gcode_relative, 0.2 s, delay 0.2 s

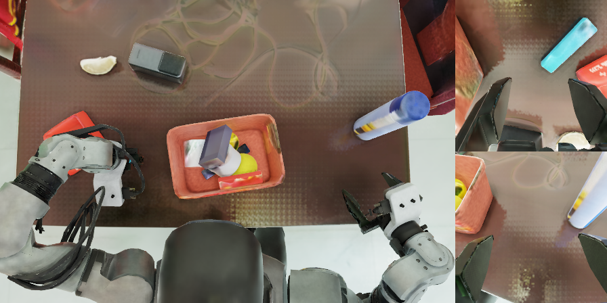R 171 -272 162, 72 35 -60, 40 -92 -7, 82. L 210 213 92, 4 -2 -100, 0 100 -2, 55. Camera 144 4 849, 12 -1 -99, 3 -100 1

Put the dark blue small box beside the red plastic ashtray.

T2 G91 G1 X7.6 Y-35.4 Z19.8 A-10.2 B7.3 C-1.4 S73.2
